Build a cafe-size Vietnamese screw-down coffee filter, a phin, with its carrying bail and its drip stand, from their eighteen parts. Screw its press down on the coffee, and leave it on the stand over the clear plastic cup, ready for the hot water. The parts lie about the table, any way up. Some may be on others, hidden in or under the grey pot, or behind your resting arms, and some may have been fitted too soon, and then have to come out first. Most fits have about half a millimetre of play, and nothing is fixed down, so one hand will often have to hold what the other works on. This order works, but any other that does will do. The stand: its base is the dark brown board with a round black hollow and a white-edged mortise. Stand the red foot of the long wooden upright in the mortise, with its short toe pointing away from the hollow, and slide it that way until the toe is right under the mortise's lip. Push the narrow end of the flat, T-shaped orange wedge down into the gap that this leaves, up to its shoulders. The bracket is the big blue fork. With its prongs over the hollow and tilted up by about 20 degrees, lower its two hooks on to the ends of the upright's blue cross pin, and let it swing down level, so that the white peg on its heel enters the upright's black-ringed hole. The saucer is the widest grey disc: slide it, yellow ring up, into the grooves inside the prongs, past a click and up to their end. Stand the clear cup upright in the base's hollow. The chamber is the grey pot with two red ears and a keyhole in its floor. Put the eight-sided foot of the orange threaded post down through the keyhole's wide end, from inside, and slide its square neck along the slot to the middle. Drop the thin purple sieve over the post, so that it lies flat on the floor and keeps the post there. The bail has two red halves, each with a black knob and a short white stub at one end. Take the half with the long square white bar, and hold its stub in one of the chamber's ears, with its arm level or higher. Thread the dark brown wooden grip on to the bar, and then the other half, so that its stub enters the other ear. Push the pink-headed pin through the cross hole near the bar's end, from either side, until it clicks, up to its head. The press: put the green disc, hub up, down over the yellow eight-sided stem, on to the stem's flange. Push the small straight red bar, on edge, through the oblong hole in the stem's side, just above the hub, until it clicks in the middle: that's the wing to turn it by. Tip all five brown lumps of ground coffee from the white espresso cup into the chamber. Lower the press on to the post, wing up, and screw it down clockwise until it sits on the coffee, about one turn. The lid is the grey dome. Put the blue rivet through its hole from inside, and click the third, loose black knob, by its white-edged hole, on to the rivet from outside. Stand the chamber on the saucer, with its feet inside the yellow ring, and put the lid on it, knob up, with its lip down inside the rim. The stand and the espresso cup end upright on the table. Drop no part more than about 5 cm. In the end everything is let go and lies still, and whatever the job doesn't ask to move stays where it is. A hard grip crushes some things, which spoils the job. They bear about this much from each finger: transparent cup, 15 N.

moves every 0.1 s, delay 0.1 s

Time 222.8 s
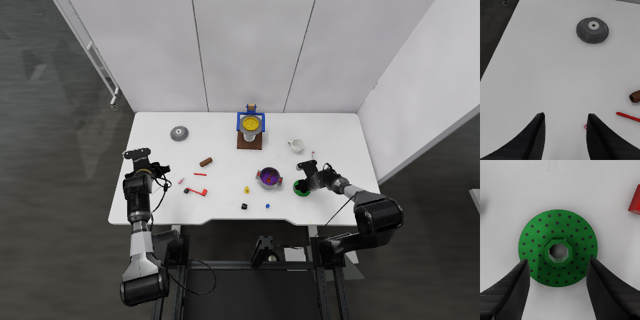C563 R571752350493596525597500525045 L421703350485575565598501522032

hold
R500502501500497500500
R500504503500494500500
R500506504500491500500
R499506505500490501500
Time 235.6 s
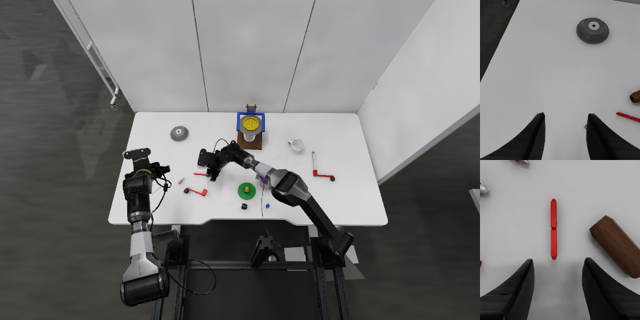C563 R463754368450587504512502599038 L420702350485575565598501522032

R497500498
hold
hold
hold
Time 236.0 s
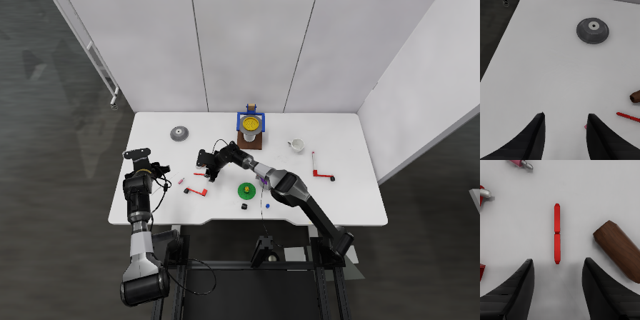C563 R462754368450586504512502599038 L420702350485575565598501522032

R496508499500500500486
R490516498501500501486
R488520499501500501492
R487520500
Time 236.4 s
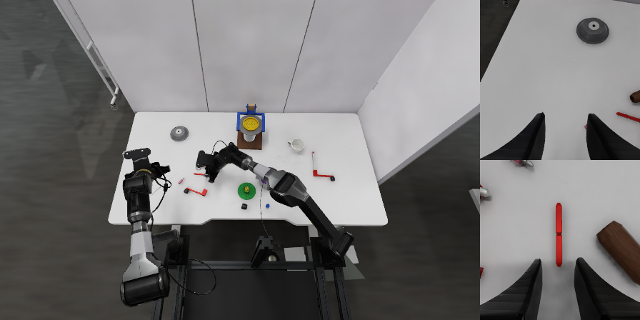C563 R461758367450587503512503599025 L420702350485575565598501522032

R490511502
R494503503
R496498504
R497498504
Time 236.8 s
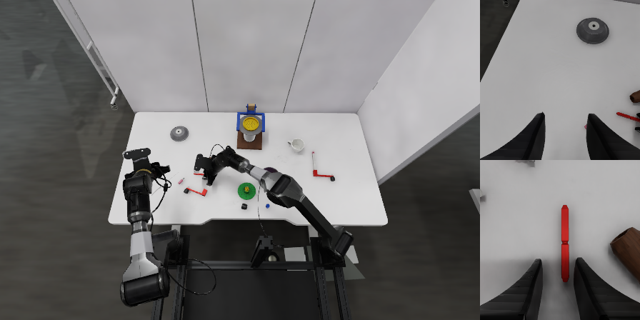C563 R459761367450587503511503599025 L420702350485575565598501522032

R498498503
R499499503
R499499502
hold
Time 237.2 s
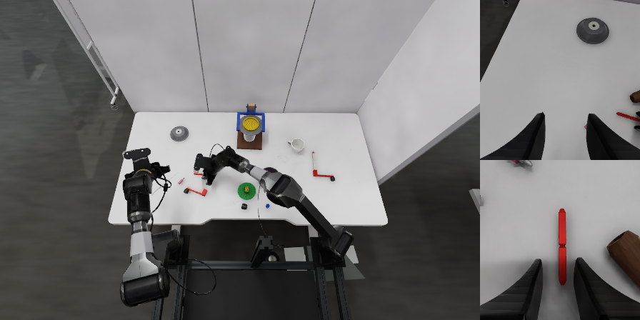C563 R458761367449586504512502599025 L420702350485575565598501522032

hold
hold
R501500500500500499495
R501500500500500499495
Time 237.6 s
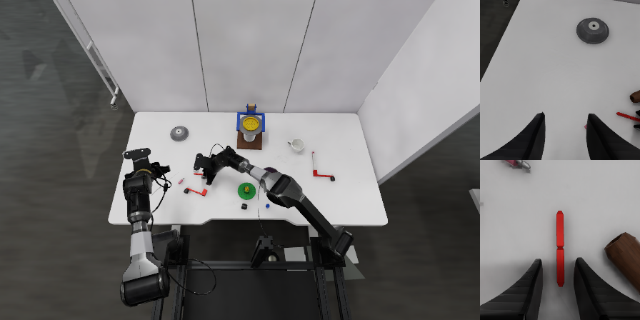C563 R458761368449586505512502599022 L420702350485575565598501522032

R501500499500500499495
R501500500500499500495
R500500500500499500495
R501500500500499499495
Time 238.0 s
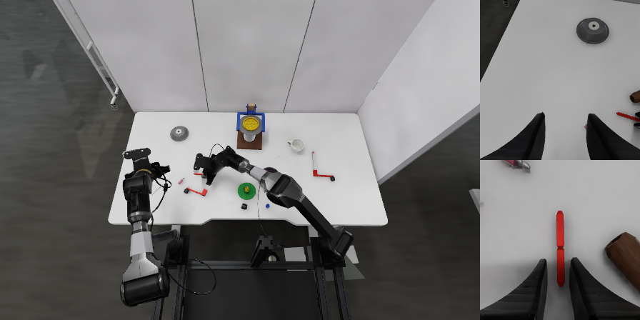C563 R458761368449586505512502599015 L420702350485575565598501522032

R501500500500500499495
R500500500500500500495
R500500500500500500495
R500500500500500500495
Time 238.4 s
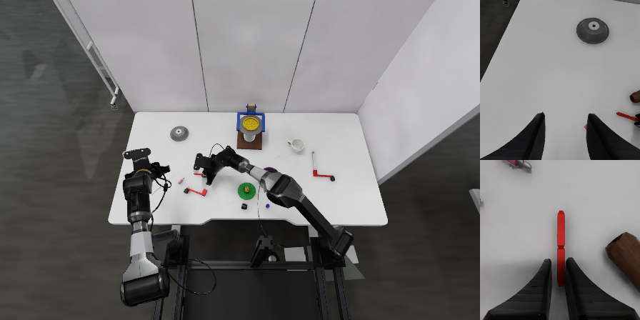C563 R458761367449586504512502599007 L420702350485575565598501522032

R500501500500500500495
R500500500500500500495
R500500500500500500495
hold
R500500500500500500509
hold
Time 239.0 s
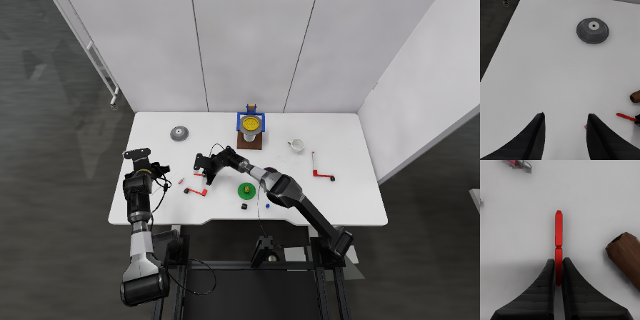C563 R458761367449586504512502599005 L420702350485575565598501522032

hold
hold
R500488500 L491496516504501508489
R501476500 L483493532508503515489
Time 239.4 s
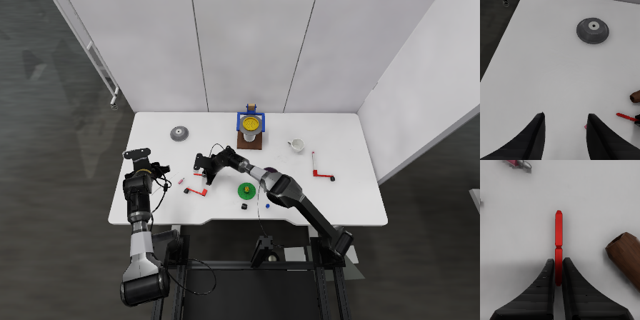C563 R458761367449586504512502599005 L420702350483574565598503522028

R514464508502496500500 L484487550513509522493
R528455517504492501500 L489487562515514525500
R543450525507486503500 L511489569517522524500
R555452530508483504500 L529490573519529523500
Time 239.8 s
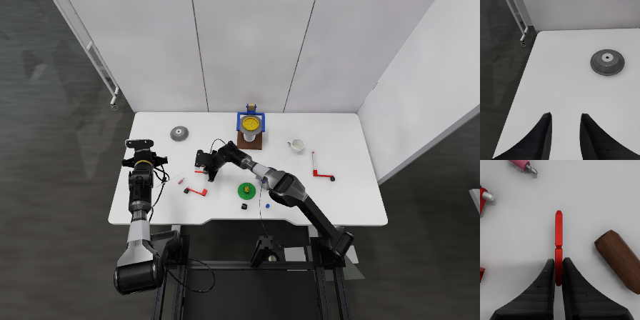C563 R464749370449586503504498600005 L415699368475557578596526512022

R561457527508481506500 L552498565517535518500
R563459521509480507500 L566502556515539514500
R561461514511480508500 L577511540511540509500
R559462510512481508500 L582517527508541505500
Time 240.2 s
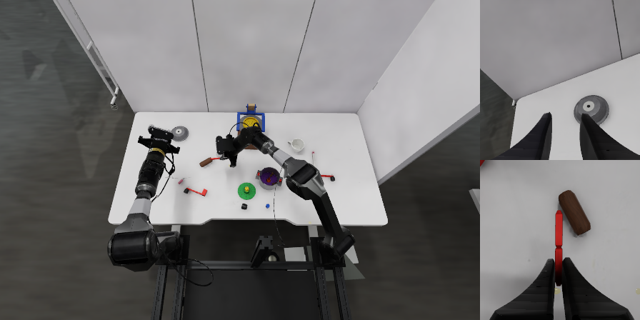C563 R485736379444583501483488598005 L432699387501539592588544481022

R550467505511484508500 L585523511504541501500
R543472502510486507500 L586526501501541499500
R535478499508489507500 L584529488498540496500
R530481497507491506500 L582531478496540495500
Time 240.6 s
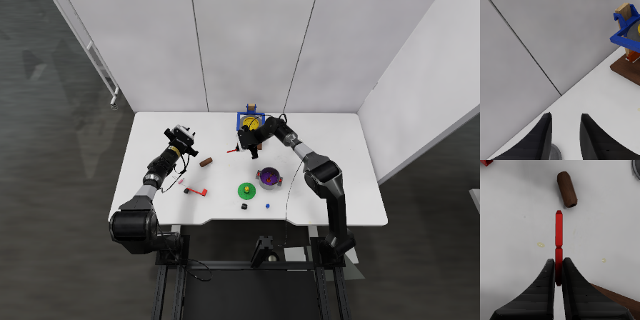C563 R501727383438578502470474592005 L459707388541536584570547446022

R518486496504494505500 L575530469493538494500
R508491496502497503500 L568530463492536493500
R502495496 L556526464491530493500
R501496496 L547522466491525494500
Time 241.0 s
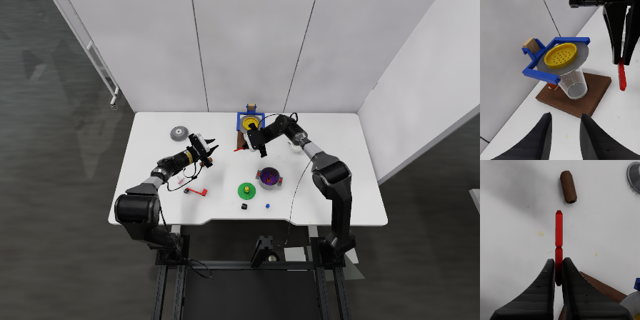C563 R505725382436577502466469589005 L480716378572537558545539419022

R501496497 L534516481493515496500
R500496498 L526512493496508497500
R500496498 L515507501498503498500
R500498498 L509502504
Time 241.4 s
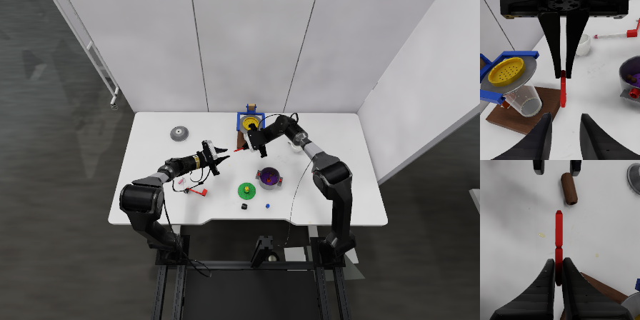C563 R505724382435576502466469589005 L489721372581538545534532412022

L504499504
L503499503
L503499502
L503499502
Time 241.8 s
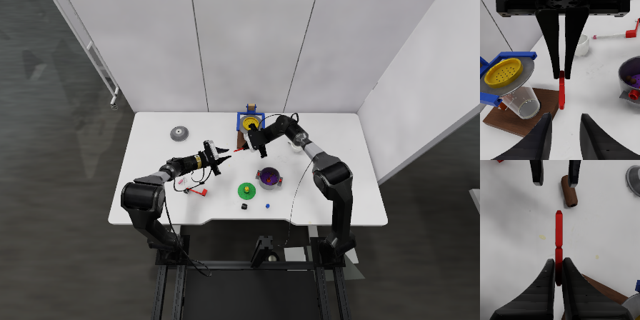C563 R505724381435576502466469589005 L490721373581538545535532412022

L503499502
L502499502
hold
hold
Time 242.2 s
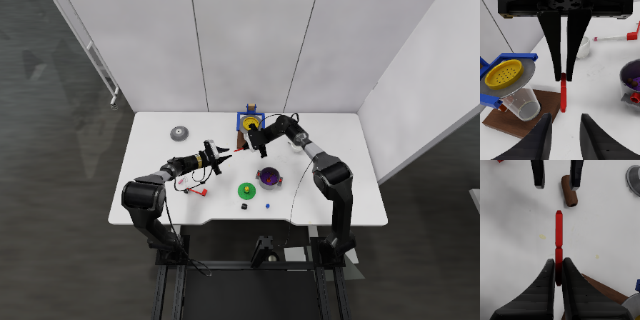C563 R505724381435576502466469589005 L490720373581537546535532412022

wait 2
L507503504501501500500
L514506509502501500500
L517507511
L517507511
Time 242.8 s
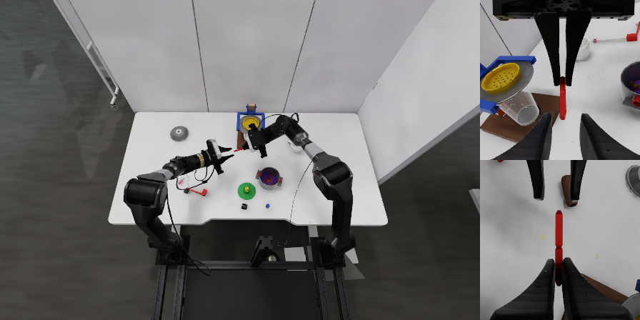C563 R505724381435576502466469589005 L494722375582536544533533412022

L509506508
L503505506
L498504504
L497503503
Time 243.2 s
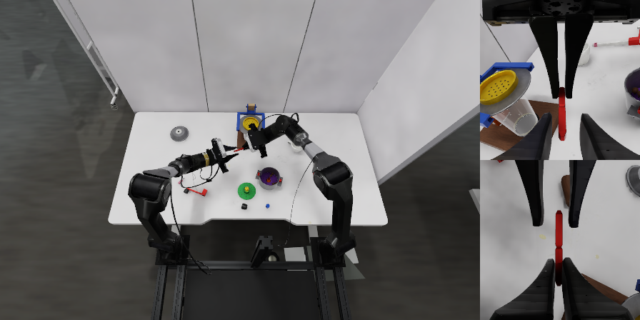C563 R505724381435576502466469589005 L497722376583535544533533412022

L497503502
L497504502
L498503501
L498502501
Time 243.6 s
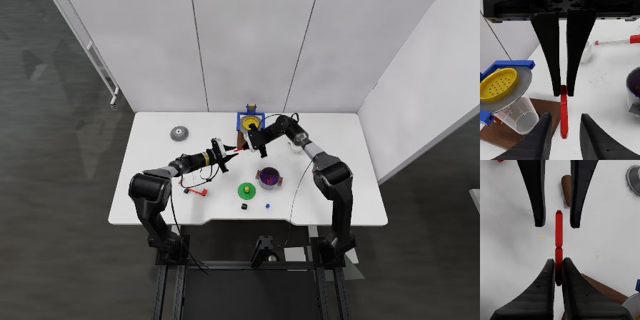C563 R505724381435576502466469589005 L497723377582536545534534412022

hold
hold
L500500500500500500495
L500500500500500500495
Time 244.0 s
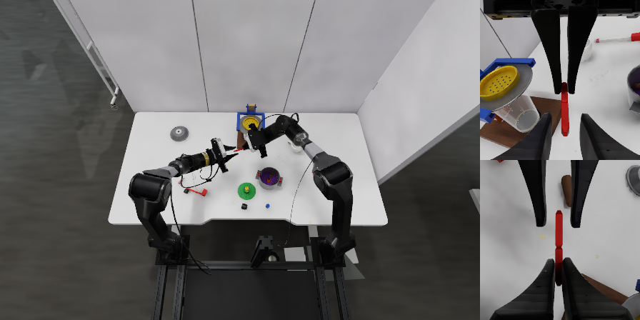C563 R505724381435576502466469589005 L497723377581536545534534412020

L500500500500500500495
L500500500500500500495
L500500500500500500495
L500500500500500500495
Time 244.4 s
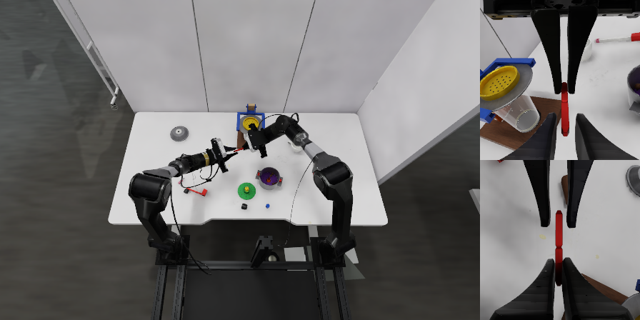C563 R505724381435576502466469589005 L497723377581536545534534412013

L500500500500500500495
L500500500500500500495
L500500500500500500495
L500500500500500500495
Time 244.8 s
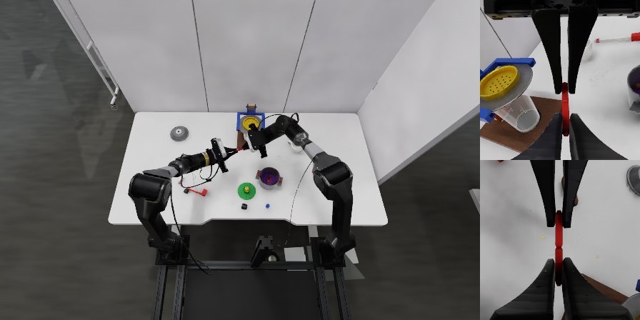C563 R505724381435576501466469589005 L497723377581536545534534412005

hold
hold
L500500500500500500509
hold
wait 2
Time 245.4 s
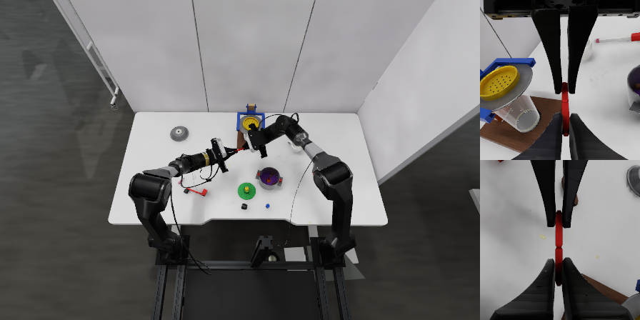C563 R505724381435576501466469589005 L497723377581536545534534412005

hold
R500499501500500500515
R500499501500500500515
R500500501500500500509
hold
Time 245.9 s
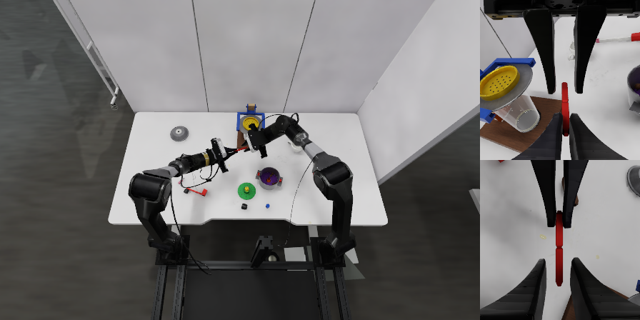C563 R505724381435576501466469589019 L497723377581536545534534412005

hold
hold
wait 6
R509491499499500500516 L483496495500499501500
R518480499499500500516 L466492490500498503500
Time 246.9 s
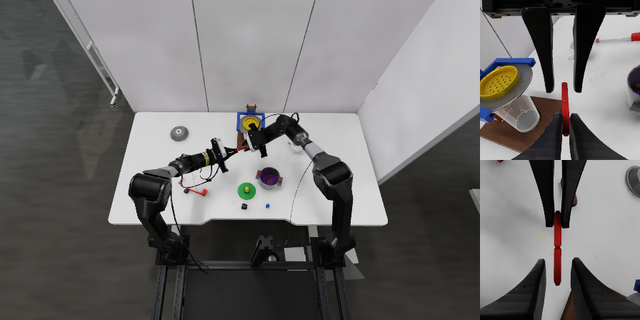C563 R505723381435576501466469589027 L496723377581536545534534412005

R515487489490509495509 L452491482499497505500
R508496479481517490500 L449491475498498505500
R500511471474526485500 L460494474498499504500
R495521466471530483500 L471497476497500503500
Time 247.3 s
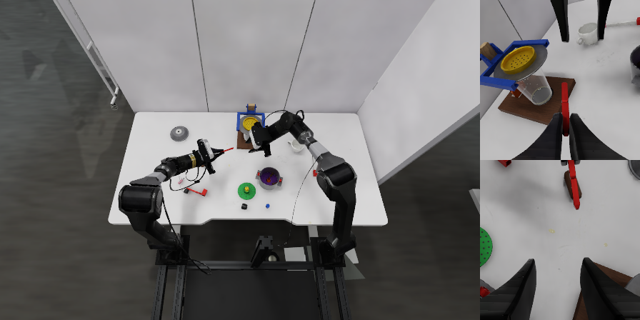C563 R509721377440580498479487597035 L479720373576542550537536414005

R495526465472533481500 L486499482
R496529466474535480500 L495499488
R498529468478537479500 L501499492
R499528469480537478500 L502498494
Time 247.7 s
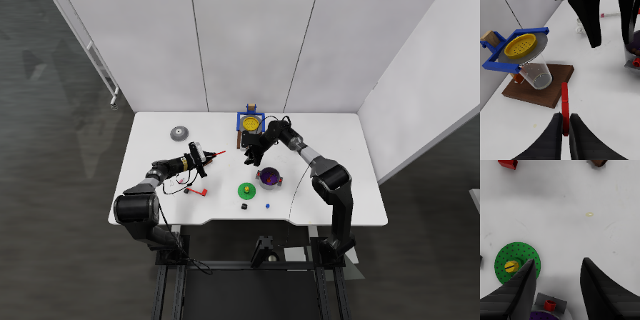C563 R506729367455589492518518597035 L475720370575544550536536414005

R501527471484538478500 L502498494
R502526472487539478500 L502498494
R504528473490540478500 L502499495
R505527474493540478500 L501500497
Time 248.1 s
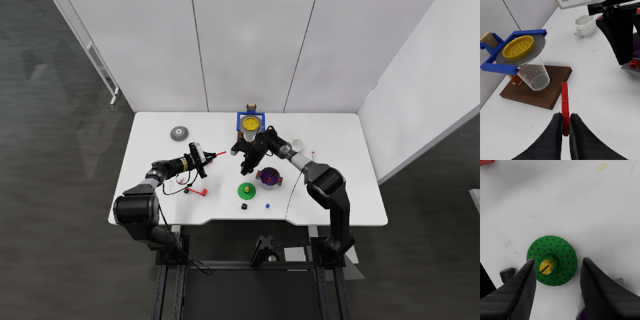C563 R505736358473596492561524575035 L475720369576544549535535413005

R506526476496539480500
R508526478499539480500
R508524482501534483500
R507522485503529485500
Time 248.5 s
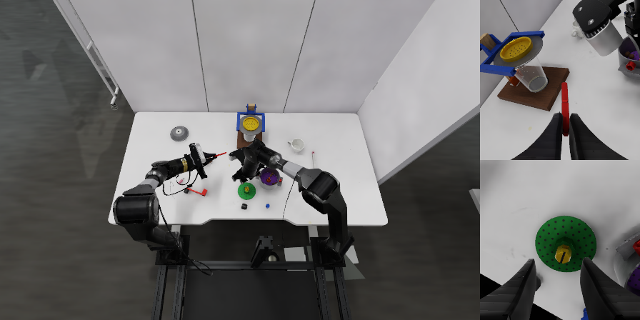C563 R506742351491599496591510540035 L476720369576543548535535413005

R506522491503519490500
R505523495503511493500
R504518498502504496500
R502512500
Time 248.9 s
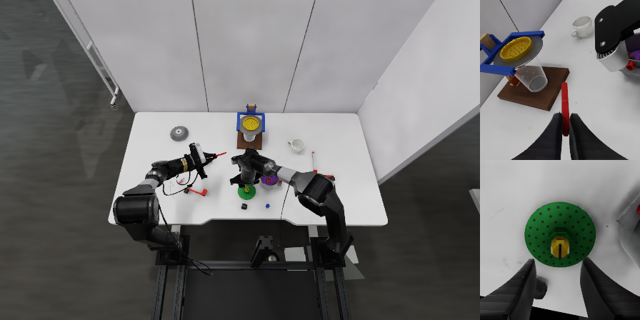C563 R508747348499600498597501523035 L476720369576543548535535413005

R501507500
R501506500
R501506500
R501505500
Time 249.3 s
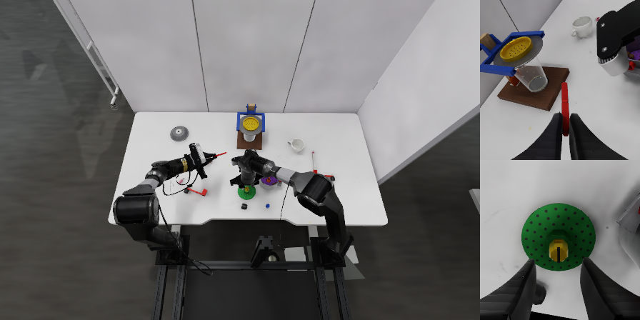C563 R508748348500600499597501524035 L476720369576543548535535413005

R500503500
hold
hold
hold
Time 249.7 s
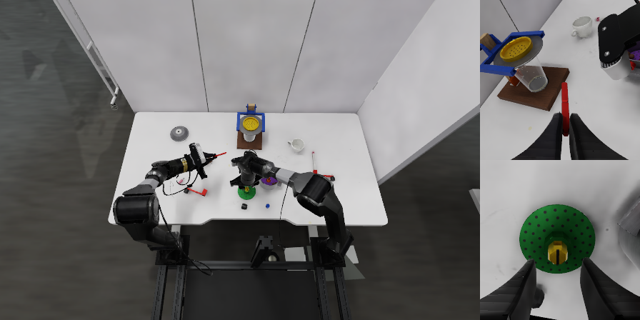C563 R508749348500600500597500524035 L476720369576543548535535413005

hold
R500509500
R500518500500501500500
R500523500
R499523501
R499514501
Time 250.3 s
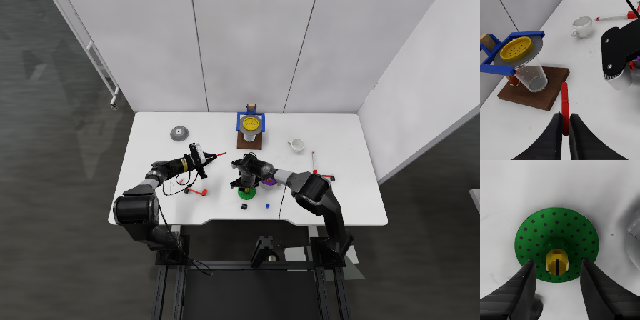C563 R508755348501600499597499524035 L476720369576543548535535413005

R499506501
hold
hold
R500499501500500500464
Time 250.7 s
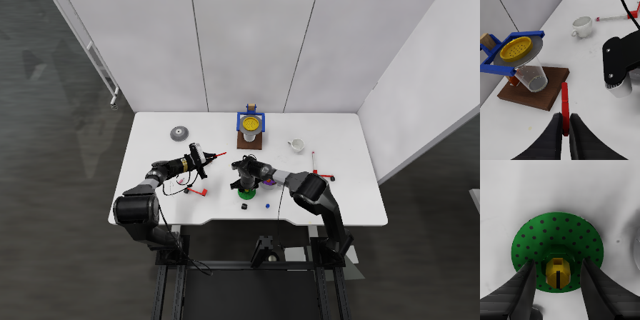C563 R508757348500600500597500524035 L476720369576543548535535413006

R500499500500500500464
R500500500500500500478
R500500500500500500482
R500500500500500500482
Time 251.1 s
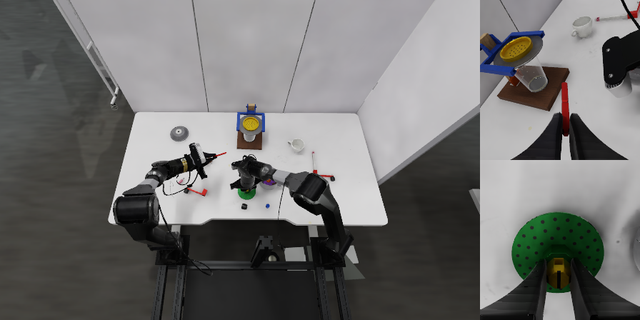C563 R508757348500600500597500524018 L476720369576543548535535413006

R500500500500500500482
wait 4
R500487500
R501473500
R494455507501512505490
R486439514503525511490
R478436522504538517490
R475440525503546521490
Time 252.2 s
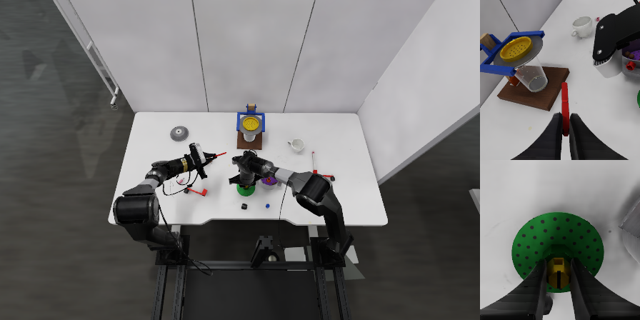C563 R505745351495600503600505505018 L476720369576543548535535413006

R475454526499551521490 L494507491498500500500
R476465527496552520490 L489515482495499500500
R476476528493552519490 L488522473493499499500
R475485529491551519490 L490524469492500498500
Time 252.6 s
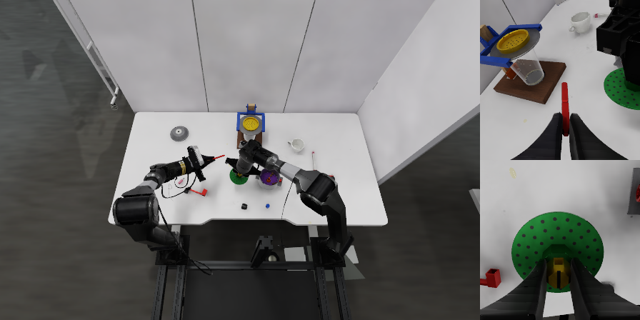C563 R498734360481598509584521451018 L472724364575546547537530412006

R477494527490545516490 L500519479494501498500
R480498524490540514490 L509513490497501499500
R484498519492531512490 L514508501
R487496516494525510490 L515507506
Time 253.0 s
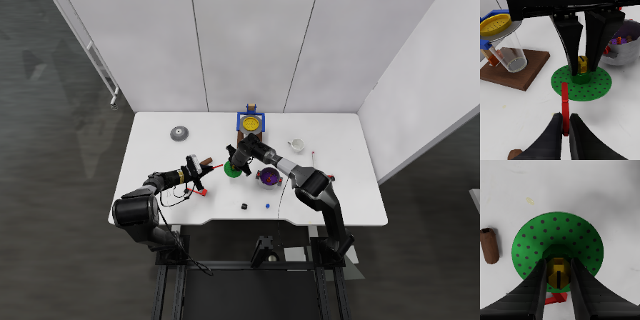C563 R493737367474596510550522416018 L474728359577546544536526410006

R490493511497515508490 L509507507
R492491508499508506490 L504505506
R494489505500503505490 L500504505
R494489505501501504490 L499503504
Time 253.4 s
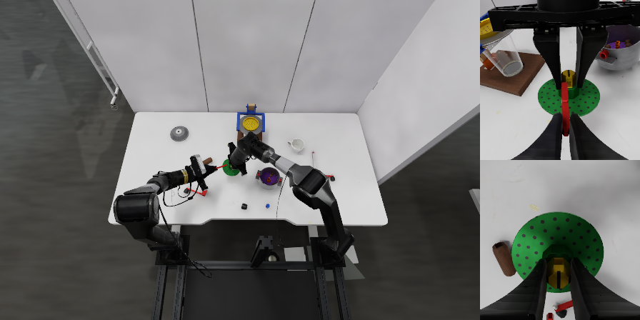C563 R492738369473596511539521410018 L476729359577546544537525410006

R495489504501501504490 L499503504
R495490504501501504490 L499503504
R497492503501501503490 L500502503
R498493502 L500501503
